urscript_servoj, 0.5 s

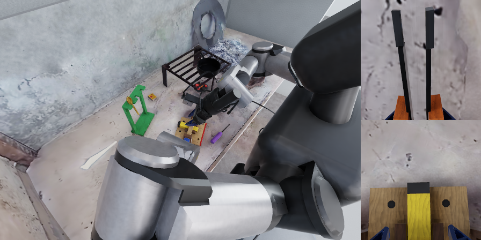R joints -77 -38 65 -125 -47 89 -15, 370 25 118, 49 23 -84, 42 -91 0, 46. L joints 51 146 34 -137 -93 -36 99, 239 234 49, 0 -2 -100, 99 14 0, 27. Camera 106 382 750, 38 -43 -82, -74 -67 0
servoj([-1.3399, -0.6691, 1.1330, -2.1793, -0.8166, 1.5511, -0.2690]) # right
rq_move(140) # right
servoj([0.8978, 2.5466, 0.5926, -2.3983, -1.6203, -0.6259, 1.7211]) # left
rq_move(189) # left

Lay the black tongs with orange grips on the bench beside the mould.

rq_move(141) # right
servoj([0.9559, 2.7263, 0.6889, -2.3730, -1.6437, -0.5900, 1.9070]) # left
rq_move(201) # left
